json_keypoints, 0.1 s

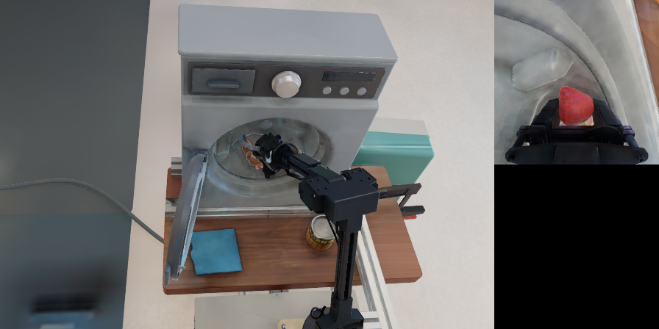R 411 50 142, 46 -22 -86, -82 27 -51, 37. Camera -205 246 922, 61 -13 -78, -7 -99 11
{"arm": {"points": [356.1, 77.0, 244.7, 434.7, 42.4, 156.1, 387.9, 58.1, 127.0]}}

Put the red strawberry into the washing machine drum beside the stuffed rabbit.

{"arm": {"points": [363.6, 74.5, 240.1, 427.7, 44.6, 142.7, 411.3, 49.5, 132.4]}}
